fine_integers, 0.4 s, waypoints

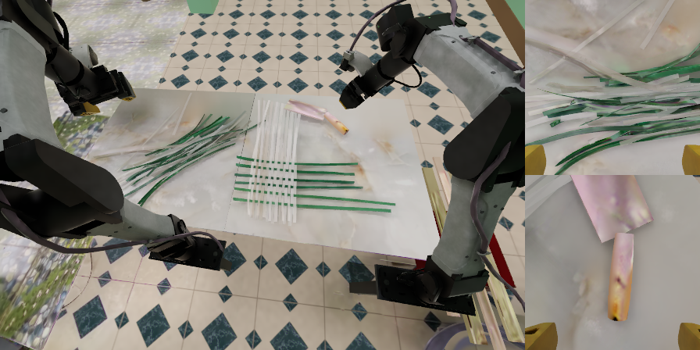R 486 -117 160, 29 34 -89, 78 -63 1, 62. L 276 489 285, 36 25 -90, 57 -82 0, 70. Camera -55 36 619, 46 14 -88, 16 -98 -7
48552,-11742,16012,-26020,-12503,-6260,6214,27593,48926,28488,-28055,-8722,-6512,7024

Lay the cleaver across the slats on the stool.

48882,-12001,14051,-26270,-12312,-5786,6228,27568,48991,28525,-27960,-8735,-6481,6942
